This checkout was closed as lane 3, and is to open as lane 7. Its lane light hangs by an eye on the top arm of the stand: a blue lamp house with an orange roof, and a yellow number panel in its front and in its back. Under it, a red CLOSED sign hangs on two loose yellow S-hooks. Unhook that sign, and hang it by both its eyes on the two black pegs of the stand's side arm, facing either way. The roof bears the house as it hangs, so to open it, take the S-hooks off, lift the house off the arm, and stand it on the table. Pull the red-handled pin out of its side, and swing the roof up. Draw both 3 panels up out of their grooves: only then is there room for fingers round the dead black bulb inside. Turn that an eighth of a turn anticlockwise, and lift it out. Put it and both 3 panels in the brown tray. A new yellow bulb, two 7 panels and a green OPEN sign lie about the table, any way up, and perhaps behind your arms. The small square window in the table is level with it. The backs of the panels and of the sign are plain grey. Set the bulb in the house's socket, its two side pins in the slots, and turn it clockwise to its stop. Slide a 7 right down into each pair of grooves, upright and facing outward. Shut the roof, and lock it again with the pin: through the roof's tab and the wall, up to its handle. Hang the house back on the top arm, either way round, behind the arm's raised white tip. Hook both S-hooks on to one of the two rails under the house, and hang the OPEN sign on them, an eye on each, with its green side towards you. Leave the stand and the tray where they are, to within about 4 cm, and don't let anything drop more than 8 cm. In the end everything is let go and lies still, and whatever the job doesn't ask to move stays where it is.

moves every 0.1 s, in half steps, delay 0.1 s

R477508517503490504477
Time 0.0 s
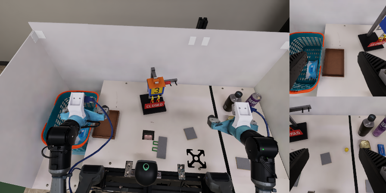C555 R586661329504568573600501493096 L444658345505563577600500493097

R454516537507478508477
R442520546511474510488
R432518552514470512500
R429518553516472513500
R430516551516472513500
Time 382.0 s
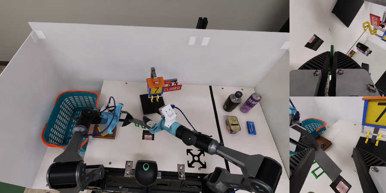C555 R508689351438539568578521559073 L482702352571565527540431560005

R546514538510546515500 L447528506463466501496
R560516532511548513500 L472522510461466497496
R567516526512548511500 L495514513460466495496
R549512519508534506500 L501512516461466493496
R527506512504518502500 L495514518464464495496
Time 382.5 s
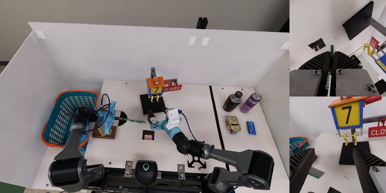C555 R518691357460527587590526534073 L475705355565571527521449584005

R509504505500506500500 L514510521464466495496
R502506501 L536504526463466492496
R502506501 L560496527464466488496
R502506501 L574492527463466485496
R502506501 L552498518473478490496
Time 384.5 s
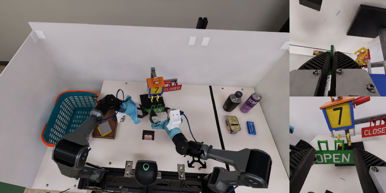C555 R520692358464526590592526529073 L502700361569570518472502596005

L502510505
L502510505
L502510505
L500508504
L499506502
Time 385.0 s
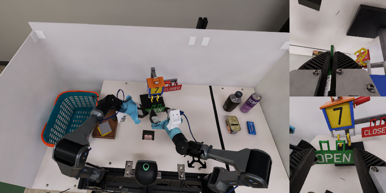C555 R520692358464526590592526529073 L503701361569570519472502596005

hold
hold
hold
R493500514
R484502526
R485502524
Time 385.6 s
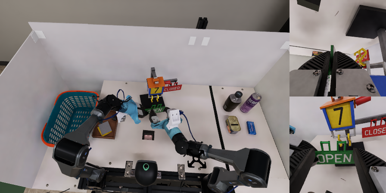C555 R519692359464526590592526529073 L503701362568571519471502596005

R486504522
R489506521
R487508520
R489508517
R492506511
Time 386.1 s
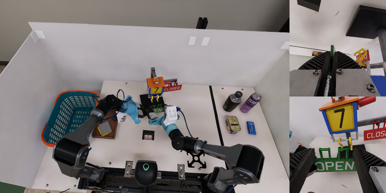C555 R517692364465525590592526529073 L503701361568571519471502596005

R492506511
R491508513
R491508513
R494506508
R495504504
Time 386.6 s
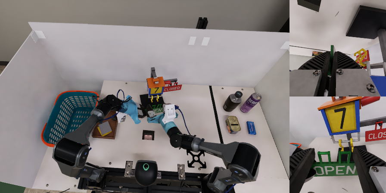C555 R516693367465525590592526529073 L503702361568571519471502596005

R497504501497498501460
R497504501498500499460
R498504499498500499460
R496504498498498499460
R498504499498498499460
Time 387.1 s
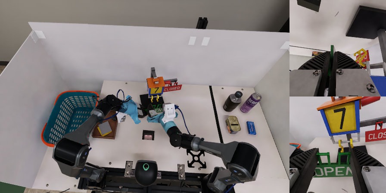C555 R516693368465526590592526528057 L503702361568571519471502596005

R496504498498498499460
R496502498
R496502498
R496502498
hold
hold
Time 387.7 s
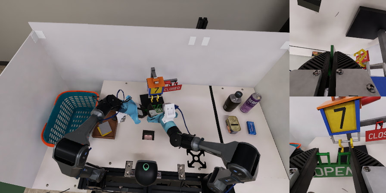C555 R516693368465526590592526529057 L503702361568571519471502596005

L502498501500500500517
L502500501500500500517
L502500501500500500512
R504496502
R505494503
R505494503
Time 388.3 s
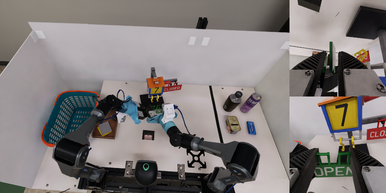C555 R515694367464528589592526530057 L503702361568571519471502596020

R505494503
R504494502
R504496502
hold
hold
hold
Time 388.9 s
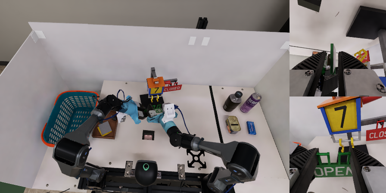C555 R516694368464527590592526529057 L503702361568571519471502596020

hold
L479478493
L459456488
L446442483
R500502491501502498490 L439434475500502500540
R501504485503504495490 L438434472500502500540
R502506483503504495490 L449446473500502500526
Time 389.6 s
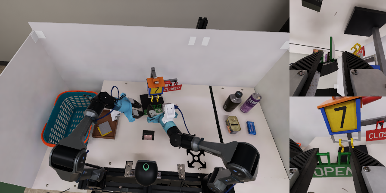C555 R516694367465526590592525529057 L495693360568571520471501596044

R509520478504512484490 L468468479499502502507
R517534473504518475490 L485486485
R517550502504522471490 L493494492
R516564533503522472490 L495494493
R510562550502520479490 L494494495
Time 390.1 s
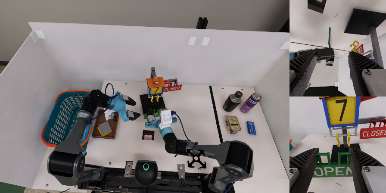C555 R517699364476526593597512522057 L490688358568571519472501596060

R507544556503516486490 L494494495
R506528553504512493490 L497496494
R506518548503508495490 L497496496
R503510538504506497490
R499504531
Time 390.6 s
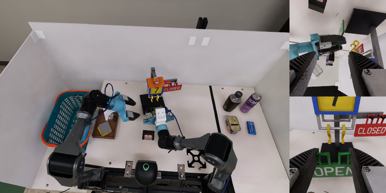C555 R518708373486527595599502514057 L490687357568571519472501596060

R499500529
R499498527
R499498524
R498500521
R496502520
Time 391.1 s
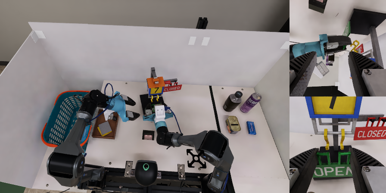C555 R518708378488525596599502512057 L490687357568571519472502596060

R497504519
R495506513
R495506509
R497506505
R498506504
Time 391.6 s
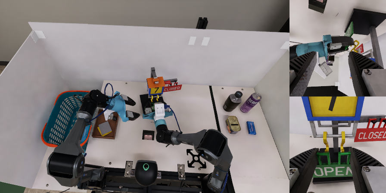C555 R517708381488525596599502512057 L490687357568571519472501596060

R498504504
R498504504
R498504504
R499504502
hold
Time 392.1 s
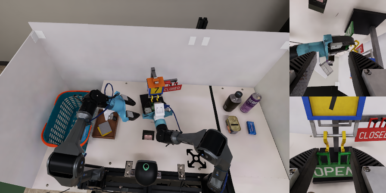C555 R517708381488526596599502512057 L490687357568571519472501596060

hold
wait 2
R501500512
R500500522
R499500527
R498502526
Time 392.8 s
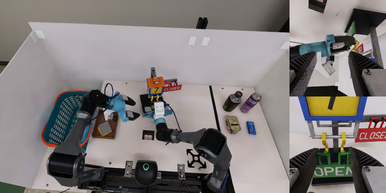C555 R517708383488526596599502512057 L490687357568571519472501596060

R497504523
R496504520
R495506518
R496508516
R497506510
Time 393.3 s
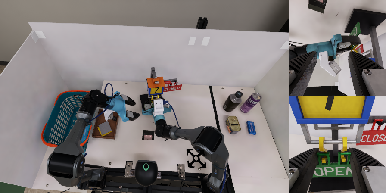C555 R517709388488526596599502512057 L490687357568571519472501596060

R499508506
R499508506
R500510504
R499510502
R500506500
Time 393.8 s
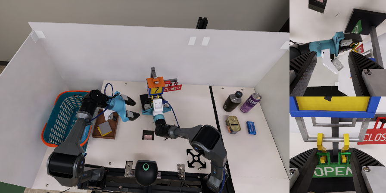C555 R517712389488527596599501513057 L490687357568571519472501596060

hold
hold
hold
hold
R503500499503502499521
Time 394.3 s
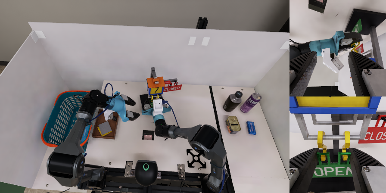C555 R516712389487527596599502513057 L490687357568571519472501596060

R503500499501500498521
R501498498501500498517
hold
hold
hold
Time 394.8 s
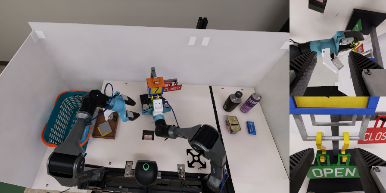C555 R517712389488526596599502512076 L490687357568571519472501596060

hold
R501498485
R504494471
R507486452
R506480442
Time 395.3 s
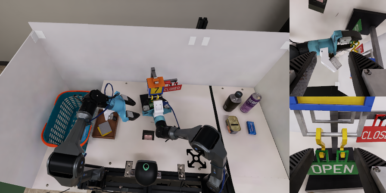C555 R517712387488526596599500513076 L490687357568571519472501596060

R505484455
R507486461
R506488463
R506488463
R505490469
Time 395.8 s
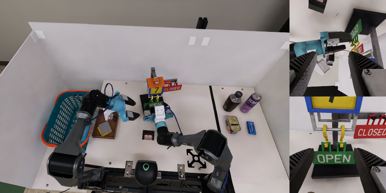C555 R518710378488526596599500513076 L490687357568571519472501596060

R506492476
R505492478
R504492480
R504492480
R505494482
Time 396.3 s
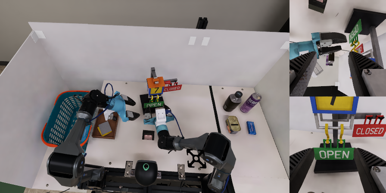C555 R519708373488526596599500513076 L490687357568571519472501596060

R504494484
R503496490
R503496495
R502498496
hold
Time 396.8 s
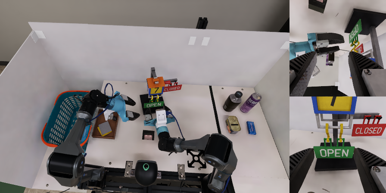C555 R519707371488525596599500512076 L490687357568571519472501596060

hold
hold
hold
hold
hold
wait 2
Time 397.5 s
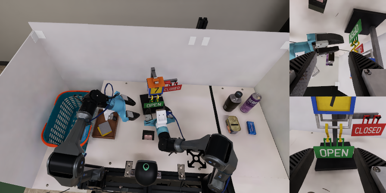C555 R519707370488526596599501512076 L490687357568571519472501596060

hold
hold
hold
hold
hold
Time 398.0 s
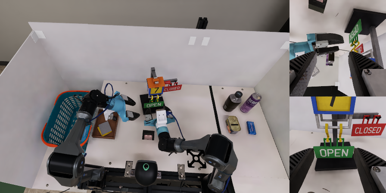C555 R519707370488526596599501512076 L490687357568571519472501596060

hold
hold
hold
hold
hold
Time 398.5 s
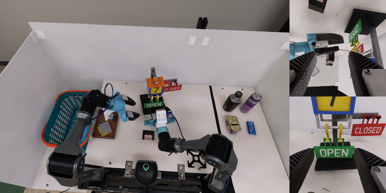C555 R519707370488526596599501512076 L490687357568571519472501596060

done
